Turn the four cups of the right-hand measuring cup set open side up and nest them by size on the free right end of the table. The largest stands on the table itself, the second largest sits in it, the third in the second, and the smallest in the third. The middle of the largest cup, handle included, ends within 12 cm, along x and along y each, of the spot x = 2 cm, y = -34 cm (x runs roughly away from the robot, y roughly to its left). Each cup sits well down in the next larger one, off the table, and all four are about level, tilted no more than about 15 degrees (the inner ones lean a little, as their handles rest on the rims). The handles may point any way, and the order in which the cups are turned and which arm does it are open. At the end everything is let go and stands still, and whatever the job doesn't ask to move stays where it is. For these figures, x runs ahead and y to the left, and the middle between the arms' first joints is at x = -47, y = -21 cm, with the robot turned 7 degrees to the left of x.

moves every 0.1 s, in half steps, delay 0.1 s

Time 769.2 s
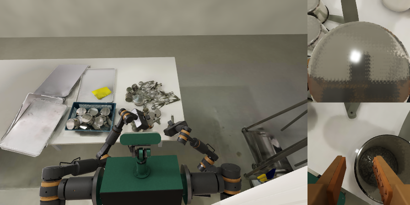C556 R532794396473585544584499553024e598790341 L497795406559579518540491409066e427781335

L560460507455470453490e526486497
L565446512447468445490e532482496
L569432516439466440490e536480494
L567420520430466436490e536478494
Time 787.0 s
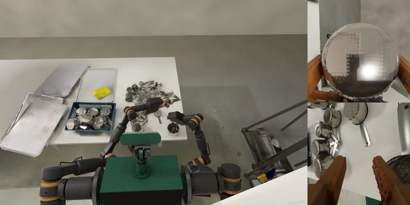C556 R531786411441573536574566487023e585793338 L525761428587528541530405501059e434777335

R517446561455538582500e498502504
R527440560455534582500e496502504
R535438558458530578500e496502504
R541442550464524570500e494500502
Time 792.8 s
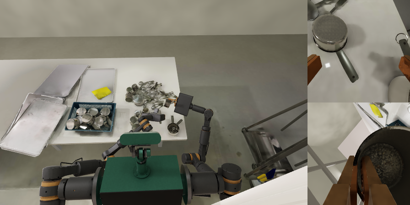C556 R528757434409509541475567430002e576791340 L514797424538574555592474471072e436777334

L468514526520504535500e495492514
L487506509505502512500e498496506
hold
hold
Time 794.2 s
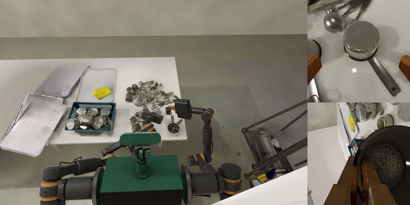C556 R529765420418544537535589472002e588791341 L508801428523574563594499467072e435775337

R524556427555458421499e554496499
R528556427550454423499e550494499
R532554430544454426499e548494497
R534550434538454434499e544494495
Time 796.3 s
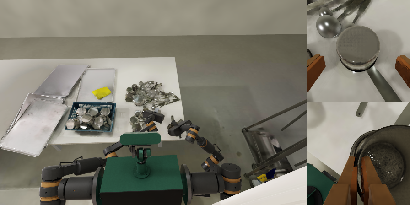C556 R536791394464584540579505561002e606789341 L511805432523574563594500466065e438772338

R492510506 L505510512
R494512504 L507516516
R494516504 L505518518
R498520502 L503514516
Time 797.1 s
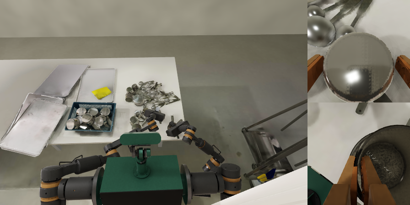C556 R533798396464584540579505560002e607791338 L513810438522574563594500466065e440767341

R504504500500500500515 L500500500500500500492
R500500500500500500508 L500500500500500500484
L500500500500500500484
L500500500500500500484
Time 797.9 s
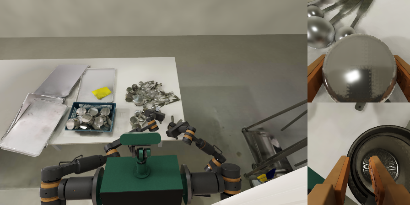C556 R534799396465585540580504560019e609790338 L513810439522574563594500466053e440767341

R500480502 L500484500
R500484502 L500480500
R500482500 L500476500
R500480500 L502472502
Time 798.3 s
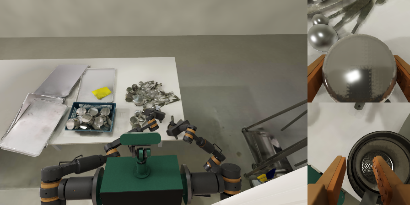C556 R534796396465585540579504561024e608789341 L513806439522574563594500466053e440766341

R498480500 L500472502
R498480502 L502470500
R500480502 L500470500
R500478500 L500470500
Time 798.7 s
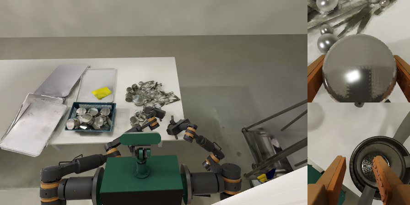C556 R534791396465585540579504561024e607787343 L513800439522574563594500466053e441764342

R498484500 L502480502e510494495
R498494502e484504499 L502492502e510498493
Re486506497
hold
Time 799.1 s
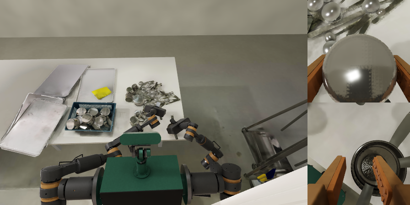C556 R534788396464584540579504561024e605786345 L513796439523574564594500466053e442763342

hold
hold
L502504494496496494490e500504496
L513510477481488475490e503510490
L526514457463478450490e503518482
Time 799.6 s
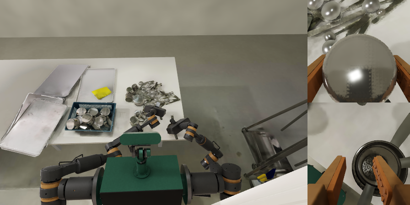C556 R534788396464584540579504561024e604787345 L514796438525575562595494469053e442764341

L535510444448468431490e506526472
L540496436437462418490e506532464
L536478438429458410490e508534458
L521458447425454408490e511534453
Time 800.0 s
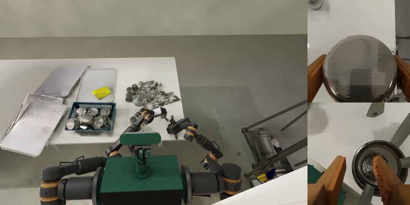C556 R534788396464584540579504561024e604787345 L522796426555574539578438508053e444769335

L502440462425456410490e511532451
L481434477429462414490e511526453
L461436490436466422490e511522455
L450444497449472437490e510518461
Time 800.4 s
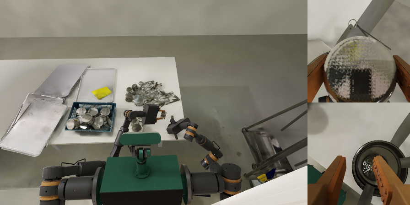C556 R534788396464584540579504561024e604787345 L521783418587541528515426565053e446775325

L454460501465480454490e508514468
L470476502480488473490e505508482
L488494499492494492490e502504492
hold
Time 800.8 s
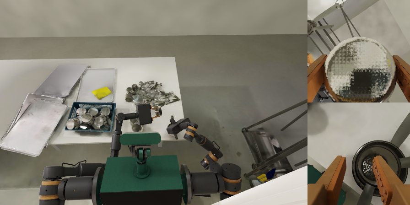C556 R534788396464584540579504561024e604787345 L512775418592521532485443581053e447778320

hold
hold
hold
R492494502498504508500e492504496
R469476510494516528500e471518484
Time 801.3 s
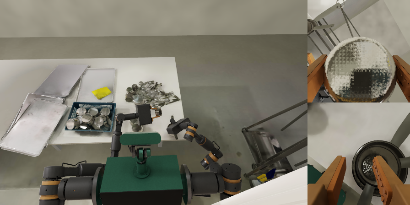C556 R533788396463584540579505561024e603787344 L512775418592521532485444581053e447778319

R449456521489530553500e448532467
R444444533480540571500e429542448
R457446544471548583500e414544435
R479456549467552586500e408542421
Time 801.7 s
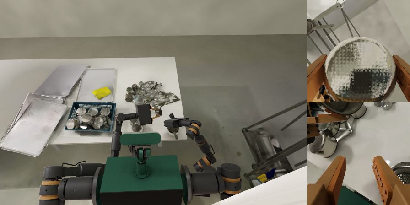C556 R524778402440567544580547537024e592794336 L512775418592521532485444581053e447778319

R505478548463552580500e408532419
R522500543462548568500e416522425
R524516531469538552500e435512440
R517514517482522531500e460506460
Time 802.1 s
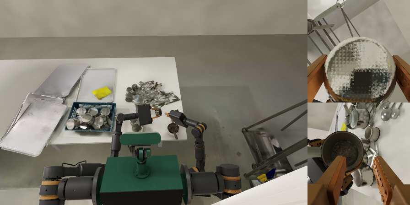C556 R526773413428542556546589493024e574800321 L512775418592521532485444581053e447778319

R506508504491508510500e485502487
hold
hold
hold
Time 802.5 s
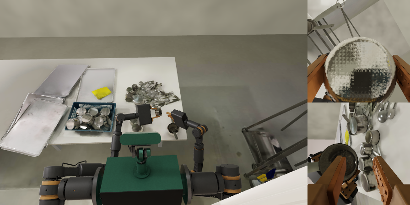C556 R528775414429539558537592484024e569801316 L512775418592521532485444581053e447778319

hold
R467512510500500502500e485498489
R405530523502500506500e457494476
R393534518e454492471
R446520503e477496487
R490504499
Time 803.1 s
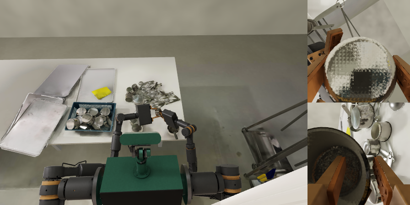C556 R511780418428537559534593484024e563799313 L512775418592521533484444581053e447778319

hold
hold
hold
R500500500500500500492
R500500500500500500492
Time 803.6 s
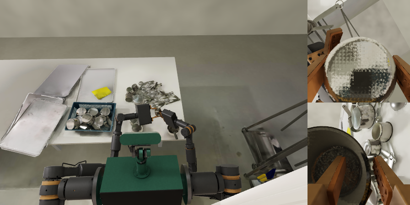C556 R511780418428536559534593485022e563799313 L512775418592521533484444581053e447778319

R500500500500500500487
R500500500500500500488
R500500500500500500492
R500500500500500500495
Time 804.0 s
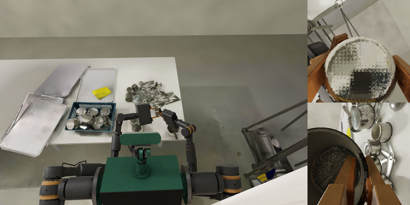C556 R511780418428536559534593484005e563799313 L512775418592521533484443581053e447778319

hold
hold
hold
L500500500498500500520
L500500500498500500520
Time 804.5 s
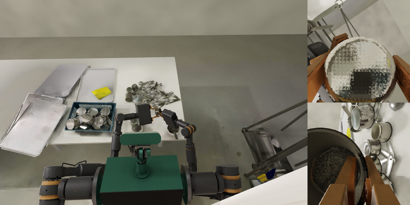C556 R511780418428536559534593484005e563799313 L512775418592521533484444581056e447778319

L500500500504502500512
hold
hold
hold
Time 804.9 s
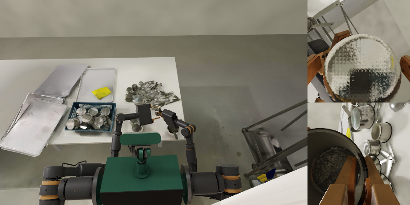C556 R511780418428536559534593484005e563799313 L513775418593520532484444582072e446779319

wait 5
L464518504e480514505
L391546510e441536511
L375546511e433538512
L435522508e466518506
L488504503
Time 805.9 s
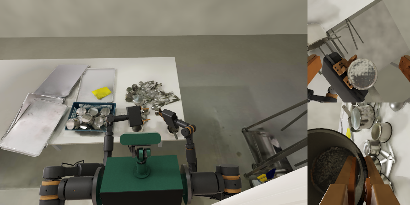C556 R511780418428536559534593484005e563799313 L494783419592521532484445582072e438784321

hold
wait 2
R502500496502498494497e504500502
R507502484509492476497e519502511
R518508471518482457497e541504522
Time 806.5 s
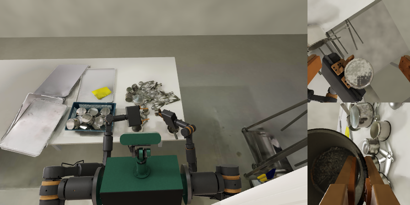C556 R511781417428539558539591486005e564800314 L493783419592521532484445582072e437784321

R532512460523476441497e556504533
R551520455526474427497e568500540
R565524450527470419497e578496544
R581526449525472417497e580492545
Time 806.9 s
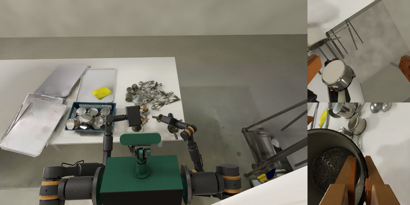C556 R520785407443562554578562512005e576800321 L493783419592521532484445582072e437784321

R591526451523474419497e578488538
R593522453516478427497e570486534
R586514461511482439497e561486527
R568508472509488452497e545488521
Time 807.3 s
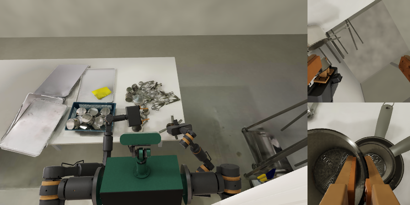C556 R539791396475579556594506534005e591798328 L493783419592521532484445582072e437784321

R541504484506494472497e527492512
R514502495502496492497e510498503
hold
hold
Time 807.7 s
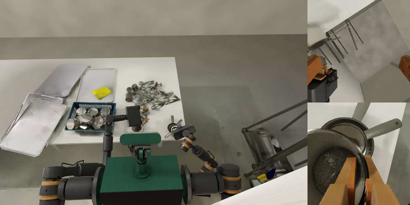C556 R547791393486580558592488538005e597796331 L493783419592521532484445582072e437784321

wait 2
R497500512
R495502524
R495502526
R495504526e515486523
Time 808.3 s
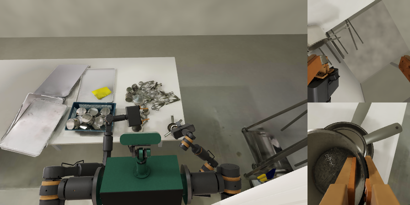C556 R546792396486580558592488538005e598795332 L493783419592521532484445582072e437784321

R495506526e519484525
R499506524
R497510516
R497514512
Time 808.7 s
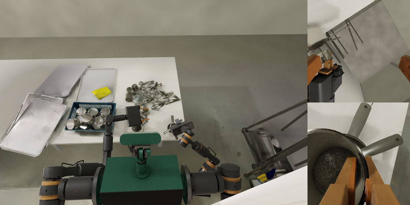C556 R545793402486580558592488538005e600794335 L493783419592521532484445582072e437784321

R500522506
R500526500
R502524498
R502512498498500500514e514496501
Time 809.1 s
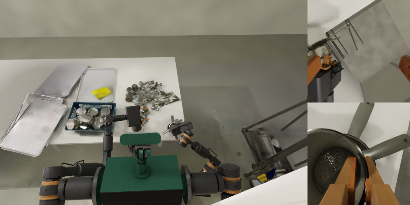C556 R545797403486580559592489538005e601794333 L493783419592521532484445582072e437784321

R500504500498500498513e510494509
R500500502500500498506
hold
hold
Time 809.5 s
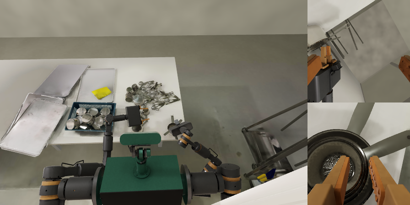C556 R545798403486580558592488538017e603794333 L493783419592521532484445582072e437784321

hold
R500488500500500500507
R500476500500500500507
R498480500
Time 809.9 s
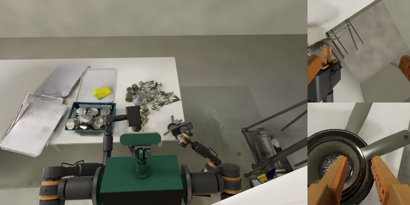C556 R545797403487581558592487538022e603794334 L493783419592521532484445582072e437784321

R500480502
R500474500
R500470500
R498472502
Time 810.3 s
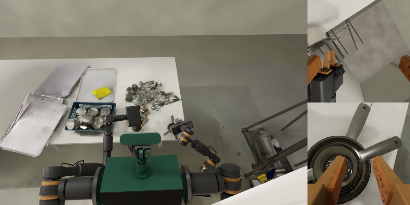C556 R545792403487581558592487538024e600792338 L493783419592521532484445582072e437784321

R498472502
R498482500
R500492500
hold
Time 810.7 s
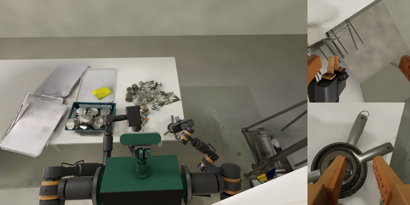C556 R545787403487581558592487538024e598790341 L493783419592521532484445582072e437784321

hold
hold
R498474492504500504500e494496506
R502420470512496509500e479488521
R509388454517492513500e466480532
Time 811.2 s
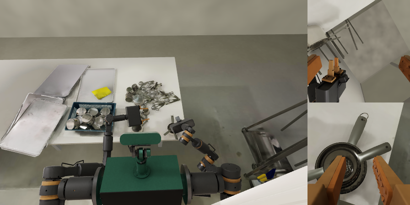C556 R546782401485579559592488538024e597789342 L493783419592521532484445582072e437784321

R508412462515494511500e472482526
R503462484506498504500e487490513
R498492498
hold
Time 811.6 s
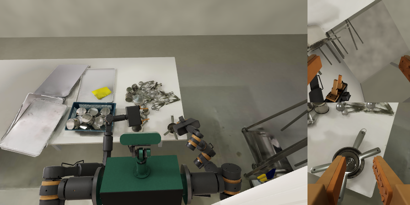C556 R547768395479573565591490541024e593786346 L493783419592521532484445582072e437784321

hold
hold
hold
hold
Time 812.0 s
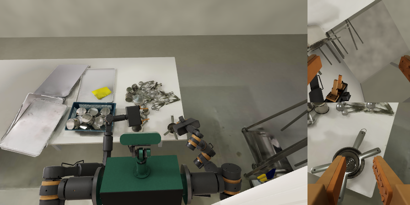C556 R547768395479573565591490541024e593786347 L493783419592521532484445582072e437784321

hold
hold
hold
hold
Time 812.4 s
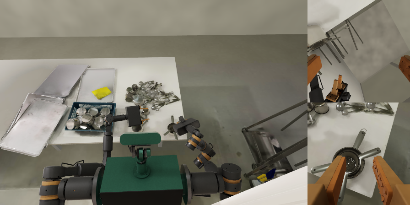C556 R547768395479573565591490541024e593786347 L493783419592521532484445582072e437784321

hold
hold
hold
hold
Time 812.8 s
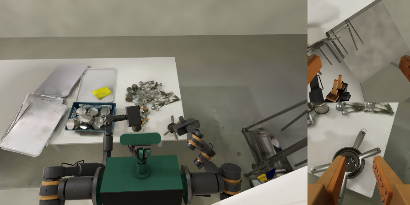C556 R547768395479573565591490541024e593786347 L493783419592521532484445582072e437784321

done
